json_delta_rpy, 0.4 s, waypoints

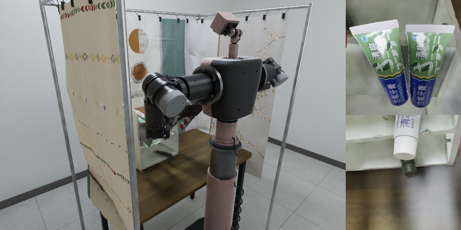R 398 -2 236, 60 15 -79, -3 -98 -20, 106. L 362 175 217, 43 1 -90, -2 100 1, 106. Camera -596 848 805, 72 -60 -34, -64 -77 0

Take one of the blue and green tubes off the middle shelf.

{"right": {"position": {"x": -52.3, "y": 1.2, "z": -52.0}, "rotation": {"roll": 6.2, "pitch": 22.0, "yaw": 14.9}}, "left": {"position": {"x": 2.8, "y": 0.5, "z": 5.5}, "rotation": {"roll": -0.4, "pitch": -0.7, "yaw": 2.1}}}
